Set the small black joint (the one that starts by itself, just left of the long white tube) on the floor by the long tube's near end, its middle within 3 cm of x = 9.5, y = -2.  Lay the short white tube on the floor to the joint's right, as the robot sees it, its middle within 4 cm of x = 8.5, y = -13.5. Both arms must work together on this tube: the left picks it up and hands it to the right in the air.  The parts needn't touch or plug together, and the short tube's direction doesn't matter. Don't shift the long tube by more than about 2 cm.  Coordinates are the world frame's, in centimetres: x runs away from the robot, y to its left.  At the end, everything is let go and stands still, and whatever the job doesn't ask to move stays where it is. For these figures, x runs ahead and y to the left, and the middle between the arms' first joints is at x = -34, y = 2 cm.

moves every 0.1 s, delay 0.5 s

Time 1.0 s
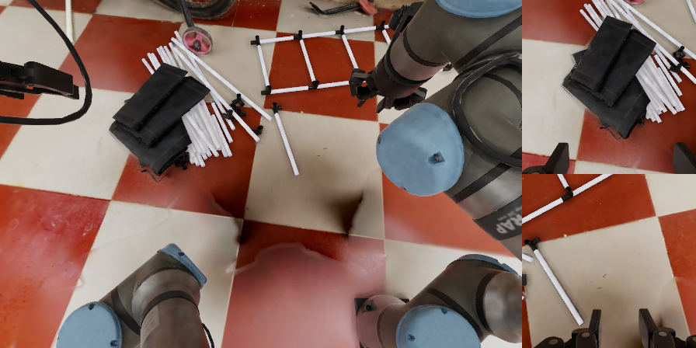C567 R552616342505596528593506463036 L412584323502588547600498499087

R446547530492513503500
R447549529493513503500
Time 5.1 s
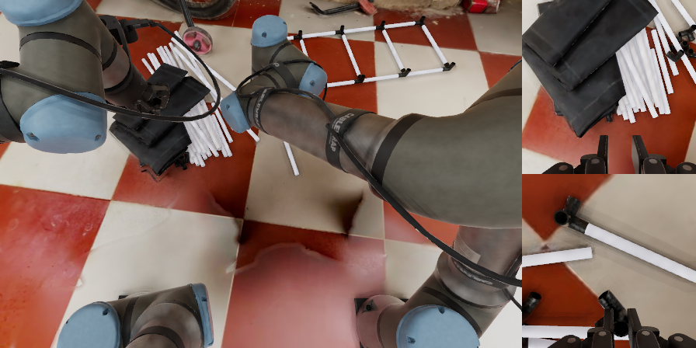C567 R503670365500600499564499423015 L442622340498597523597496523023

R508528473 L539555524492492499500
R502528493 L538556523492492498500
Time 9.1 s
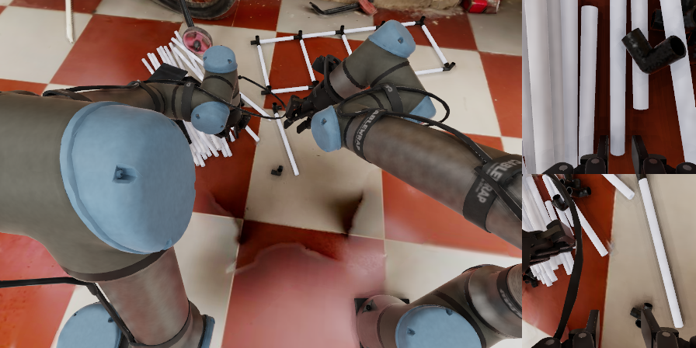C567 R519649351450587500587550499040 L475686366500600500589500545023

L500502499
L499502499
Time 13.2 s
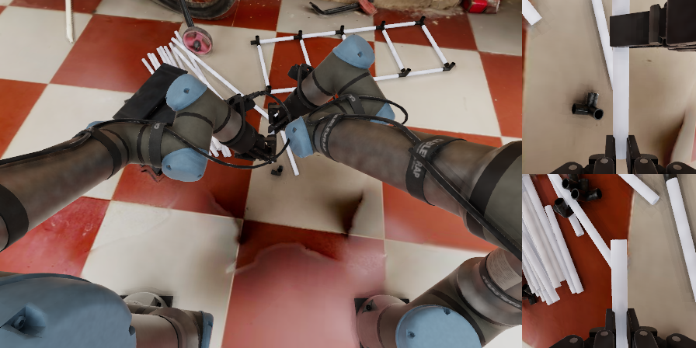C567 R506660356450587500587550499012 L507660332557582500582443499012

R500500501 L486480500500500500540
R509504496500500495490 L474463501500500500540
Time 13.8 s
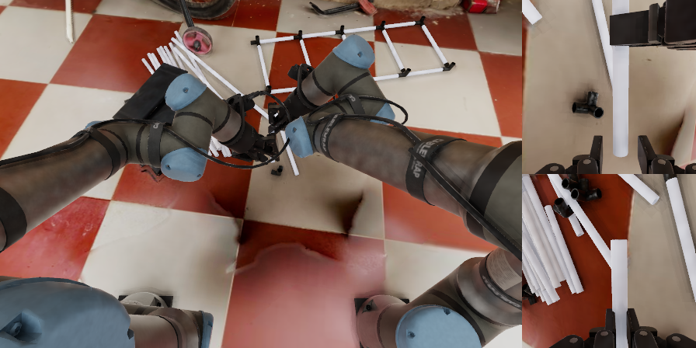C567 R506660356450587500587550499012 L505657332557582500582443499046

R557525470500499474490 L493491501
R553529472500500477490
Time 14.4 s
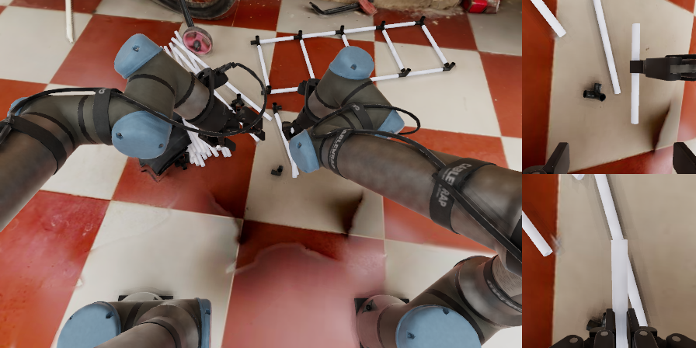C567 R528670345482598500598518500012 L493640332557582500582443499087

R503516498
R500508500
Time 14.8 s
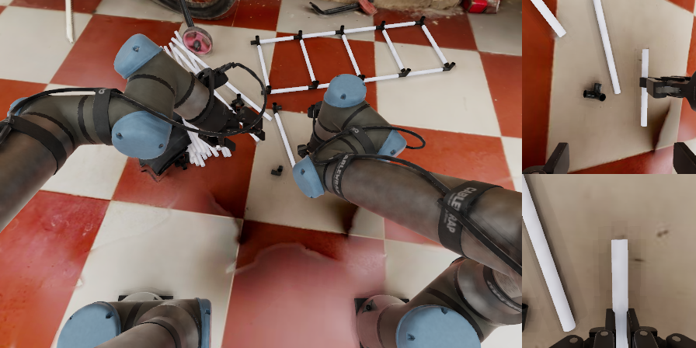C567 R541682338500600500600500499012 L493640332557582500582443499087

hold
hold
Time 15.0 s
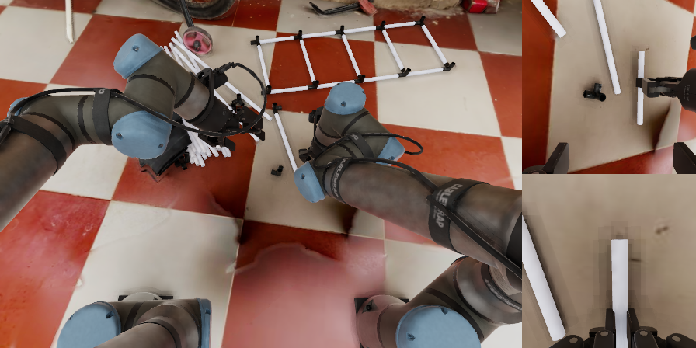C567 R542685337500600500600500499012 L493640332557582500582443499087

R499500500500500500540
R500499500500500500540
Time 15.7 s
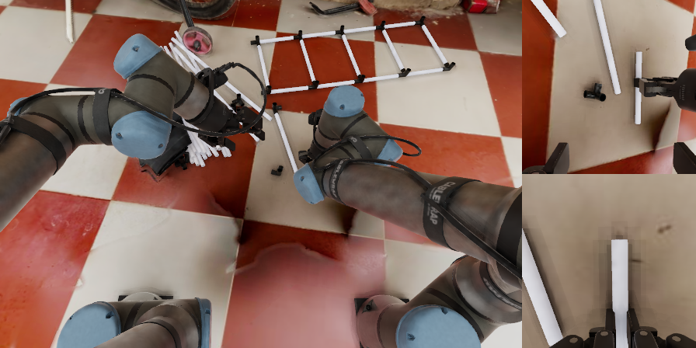C567 R542686337500600500600500499022 L493640332557582500582443499087

R500440500500500500514
R499449501
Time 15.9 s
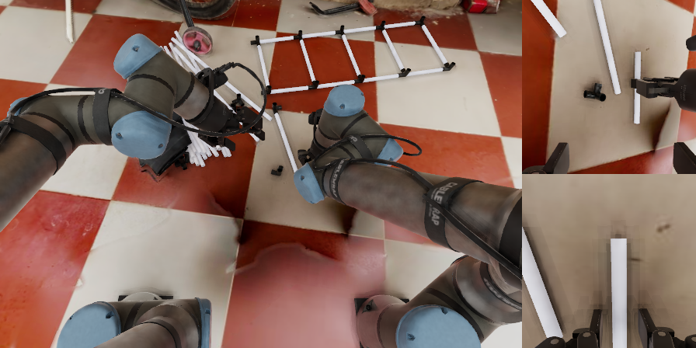C567 R542683337500600500600500499047 L493640332557582500582443499087

R500459500
R500479500
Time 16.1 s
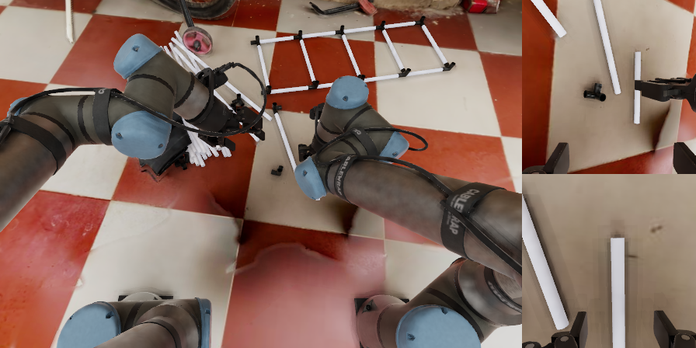C567 R542674337500600500600500499073 L493640332557582500582443499087

R500490500
hold
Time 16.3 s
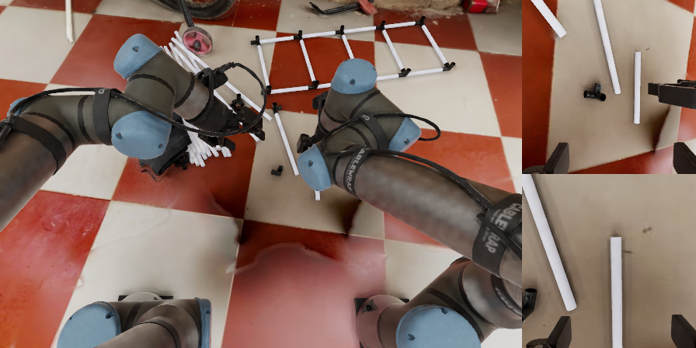C567 R542663337500600499600500499087 L493640332557582500582443499087

hold
hold
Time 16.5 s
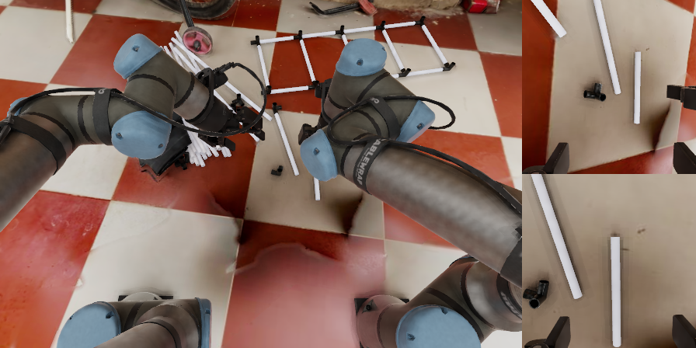C567 R542656337500600499600500499087 L493640332557582500582443499087

hold
hold
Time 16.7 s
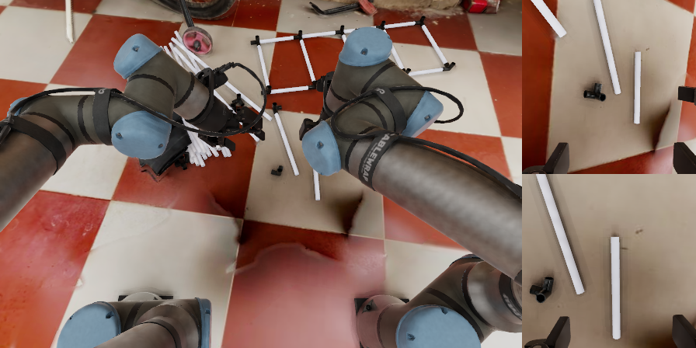C567 R542653337500600500600500499087 L493640332557582500582443499087

hold
hold
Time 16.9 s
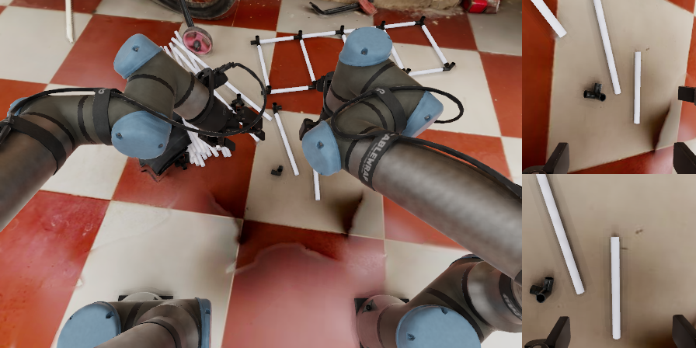C567 R542653337500600500600500499087 L493640332557582500582443499087

hold
hold
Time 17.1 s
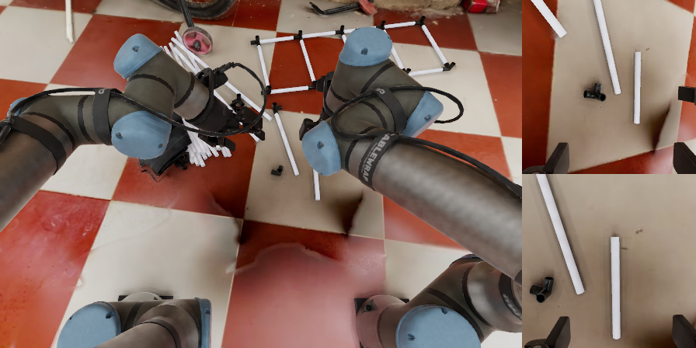C567 R542653337500600500600500499087 L493640332557582500582443499087

hold
hold
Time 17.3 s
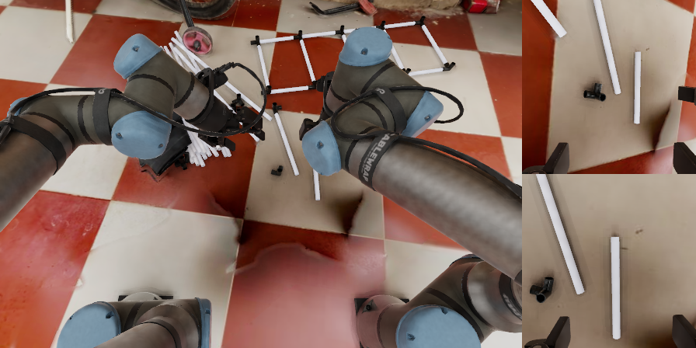C567 R542653337500600500600500499087 L493640332557582500582443499087

hold
hold
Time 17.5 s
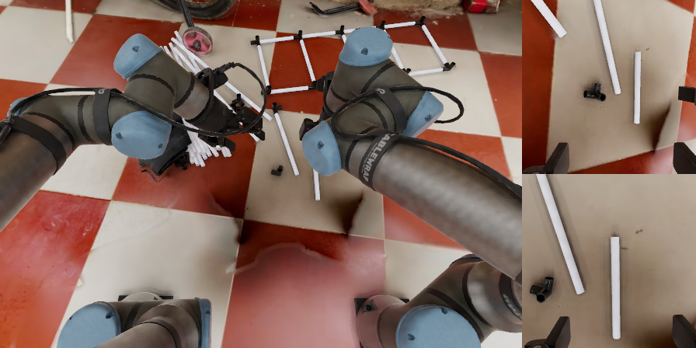C567 R542653337500600500600500499087 L493640332557582500582443499087

done
